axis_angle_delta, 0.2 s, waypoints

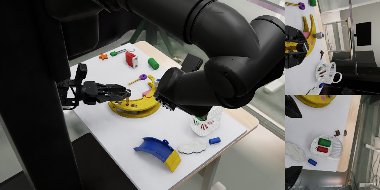R 242 -262 176, 55 15 -82, 26 -97 -1, 108. L 146 -1 121, 91 -35 -24, -37 -93 -5, 24. Camera -320 -720 898, 45 58 -68, 79 -61 0

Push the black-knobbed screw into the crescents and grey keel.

right position: 0.1 0.0 0.0
left position: 0.0 0.0 -1.1; rotation: -0.17 0.84 0.51 0.1; gripper: 0.0
